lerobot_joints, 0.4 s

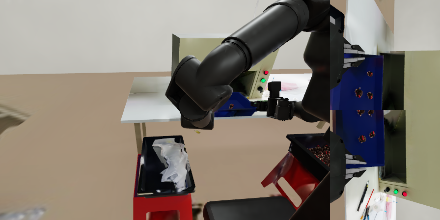R joints 0 -20 64 -102 -24 1 -65, 339 -2 77, 93 -2 -35, -2 -100 1, 13. L joints 39 56 -15 -105 44 -25 25, 338 376 75, 94 3 -35, 4 -100 0, 13. Camera -414 577 495, 86 -6 -51, -7 -100 0
{"right_j1.pos": -0.3, "right_j2.pos": -20.2, "right_j3.pos": 63.8, "right_j4.pos": -102.3, "right_j5.pos": -24.0, "right_j6.pos": 0.7, "right_j7.pos": -65.1, "right_grip.pos": 12, "left_j1.pos": 38.9, "left_j2.pos": 56.2, "left_j3.pos": -14.6, "left_j4.pos": -105.1, "left_j5.pos": 44.5, "left_j6.pos": -24.8, "left_j7.pos": 25.2, "left_grip.pos": 13}

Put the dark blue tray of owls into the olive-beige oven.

{"right_j1.pos": -0.8, "right_j2.pos": -20.1, "right_j3.pos": 63.6, "right_j4.pos": -102.2, "right_j5.pos": -24.3, "right_j6.pos": 0.7, "right_j7.pos": -65.1, "right_grip.pos": 0, "left_j1.pos": 38.3, "left_j2.pos": 56.1, "left_j3.pos": -14.8, "left_j4.pos": -105.0, "left_j5.pos": 44.5, "left_j6.pos": -24.6, "left_j7.pos": 25.2, "left_grip.pos": 0}
